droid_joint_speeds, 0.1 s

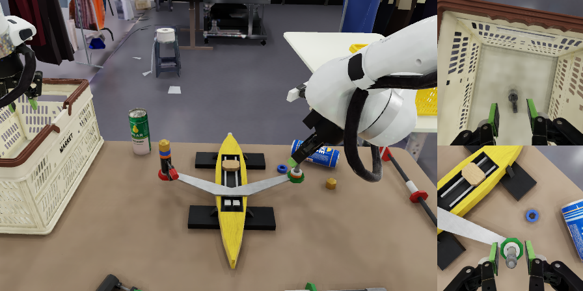R joints 12 3 6 -132 40 156 -64, 575 -198 101, 31 38 -87, 76 -64 -1, 41. L joints -12 2 19 -115 4 137 -12, 642 489 198, 31 10 -95, 29 -96 -1, 43. Camera -93 -8 585, 83 1 -56, 2 -100 2

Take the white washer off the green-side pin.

[0.03, 0.06, 0.00, -0.06, 0.17, 0.14, -0.17, 0.53, 0.00, 0.00, 0.00, 0.00, 0.00, 0.00, 0.00, 0.52]
